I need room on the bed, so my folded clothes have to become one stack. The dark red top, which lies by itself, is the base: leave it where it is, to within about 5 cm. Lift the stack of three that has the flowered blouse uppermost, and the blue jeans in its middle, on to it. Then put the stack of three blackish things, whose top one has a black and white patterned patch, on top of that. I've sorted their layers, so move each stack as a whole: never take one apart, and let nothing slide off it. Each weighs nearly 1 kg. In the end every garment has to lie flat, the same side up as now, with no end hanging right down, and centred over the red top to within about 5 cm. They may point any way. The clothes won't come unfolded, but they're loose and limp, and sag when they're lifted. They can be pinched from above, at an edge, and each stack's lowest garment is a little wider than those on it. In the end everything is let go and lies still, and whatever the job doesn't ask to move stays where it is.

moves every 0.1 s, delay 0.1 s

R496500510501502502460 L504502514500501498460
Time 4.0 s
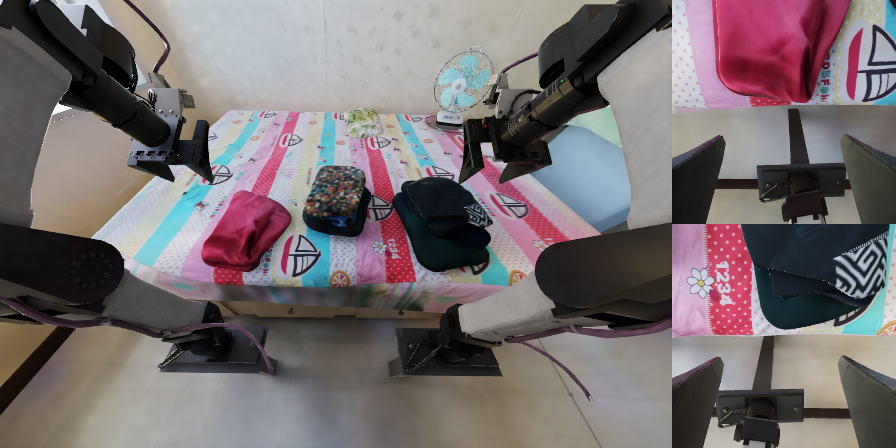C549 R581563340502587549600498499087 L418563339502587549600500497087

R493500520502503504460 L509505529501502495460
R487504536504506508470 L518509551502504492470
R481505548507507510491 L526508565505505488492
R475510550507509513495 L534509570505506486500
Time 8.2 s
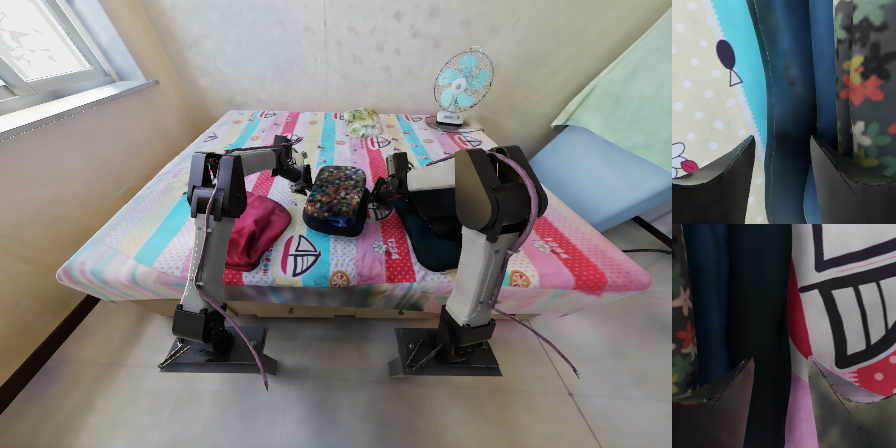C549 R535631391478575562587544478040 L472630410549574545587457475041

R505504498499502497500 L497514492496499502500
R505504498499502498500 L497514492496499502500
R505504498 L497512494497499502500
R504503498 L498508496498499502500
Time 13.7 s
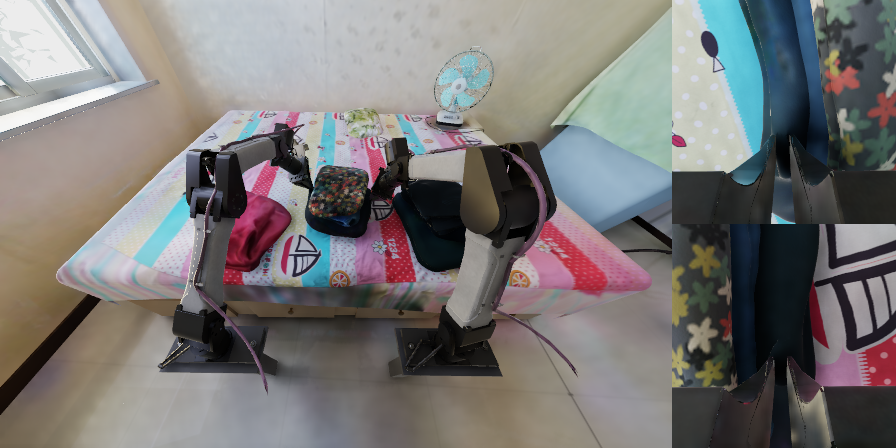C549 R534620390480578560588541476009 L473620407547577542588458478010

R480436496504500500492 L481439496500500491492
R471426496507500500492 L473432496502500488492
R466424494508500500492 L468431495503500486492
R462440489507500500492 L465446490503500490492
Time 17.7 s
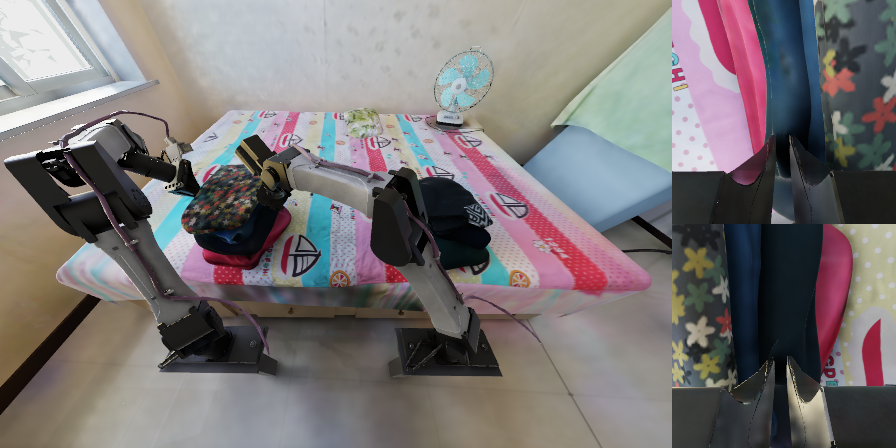C549 R447604361470572562585551483009 L386605374541577548591463481010

R503528494499500495492 L504519496496500497492
R504528493498500495492 L504520495496500496492
R503523492498500495492 L504518495495500496492
R503521492498500495492 L504516495495500496492
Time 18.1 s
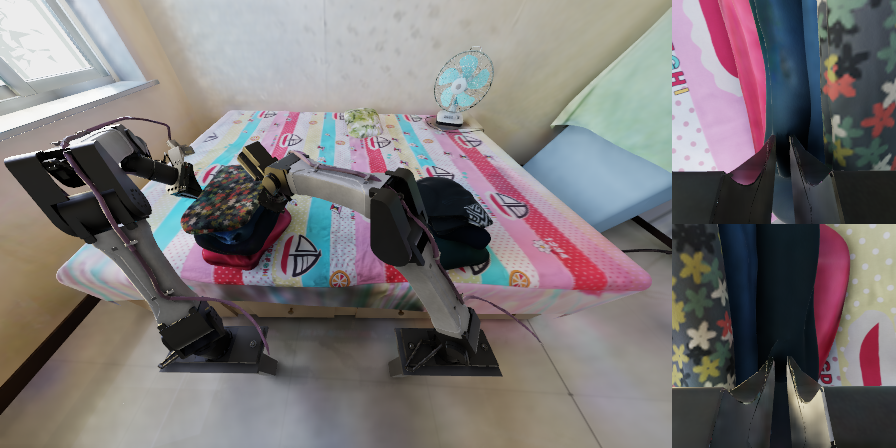C549 R447607362470572563585550483009 L386607375541577549591464480010

R503520492498500496492 L504516495495500496491
R503520492498500496492 L504516495495500496491
R503520492498500495492 L504516495495500496491
R503518492498500496492 L504516495495500496492
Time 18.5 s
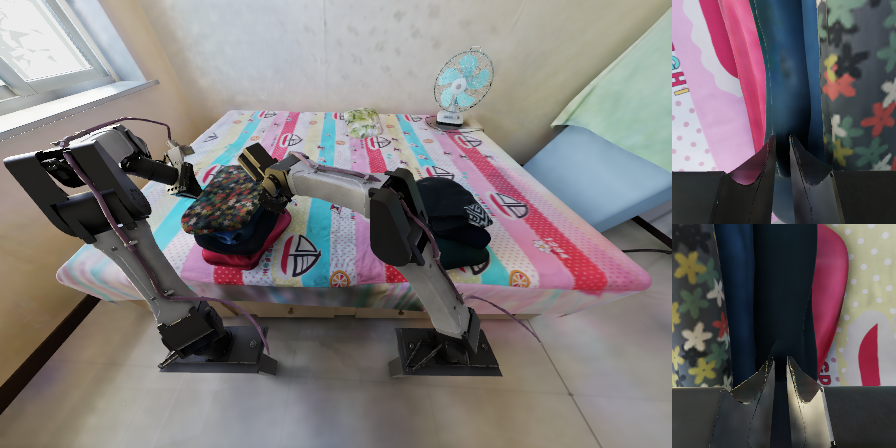C549 R447608362471572563585550483009 L386608375541576550591464480010

R502516492498500496492 L504515495495500497491
R502513493498500497492 L503514495495500497492
R501509493498499497492 L503513496495500498491
R501508494 L502512497496500498492
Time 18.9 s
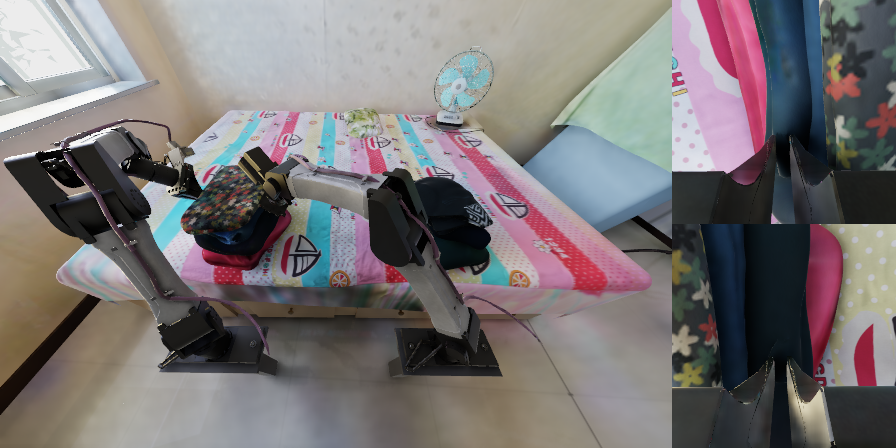C549 R448610361472572563586549482009 L386608375542576550591463480010

R501506496 L502511497496500498491
R501506497 L501511497496500498491
R501506497 L501510498496500498491
R501505498 L500507498497500499491
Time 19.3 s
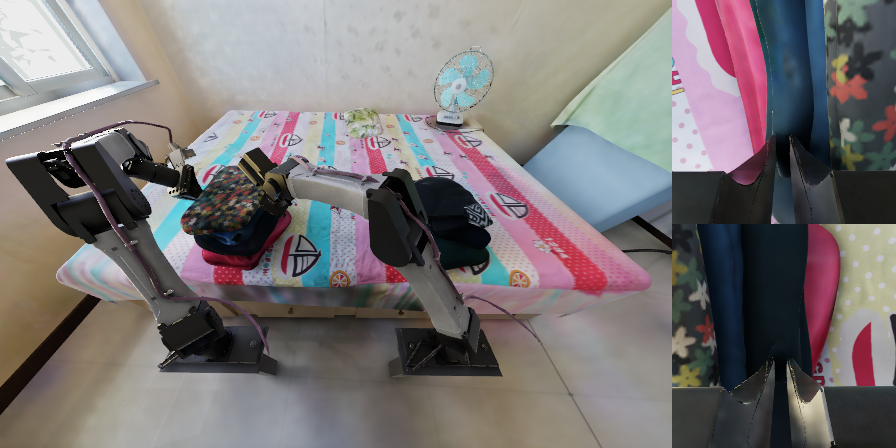C549 R448611361473573563586548481009 L386610374543576548590462480010

R500504499 L500503499
R500504499
R500504499
R500503499 L498501499
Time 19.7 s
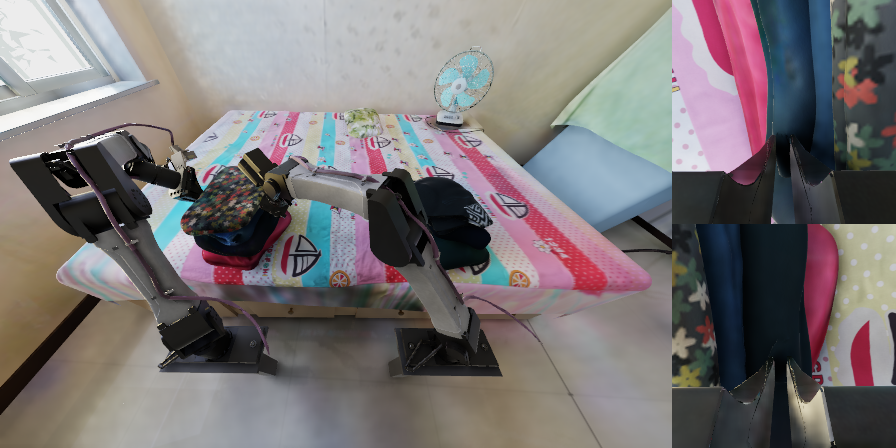C549 R448611361473573562586548481009 L386611374544576547590460480010

R500503499 L498501500
R499503499
R500503499
R500503499 L498500500
R500503499
R500503499
R500503500
R500503500
R499503499
R499502499
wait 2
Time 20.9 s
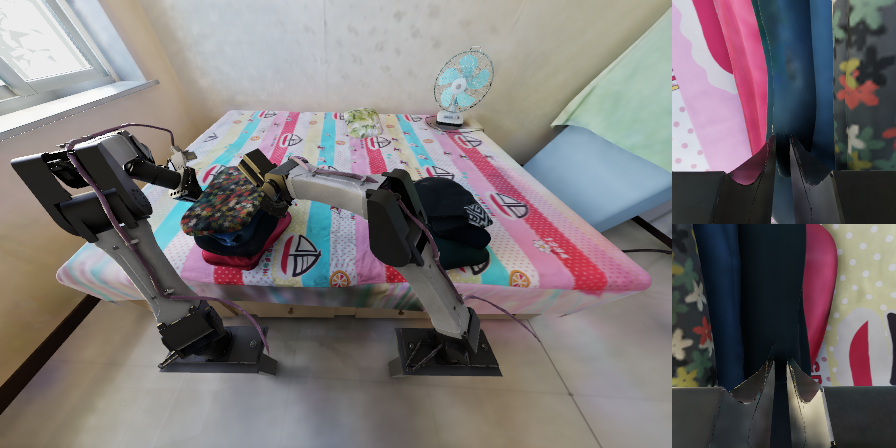C549 R448612361473574562586547482009 L386611374544577547590460481010

hold
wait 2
R500498500500500501532 L498499501500499500532
R501497499500500501532 L497498501500499500532
R504496499500500501523 L494496504501499501523
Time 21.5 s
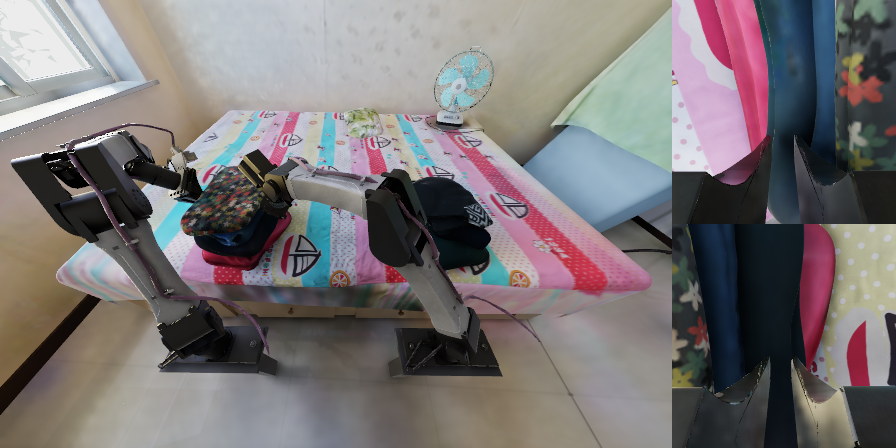C549 R448612360474574562587546482027 L386612372543578544590460482028

R507494498 L494490509505500500500
R513477498 L489473509508499499500
R518457498502501504500 L484460507511499499500
R536439498504501504500 L480444503515496498500
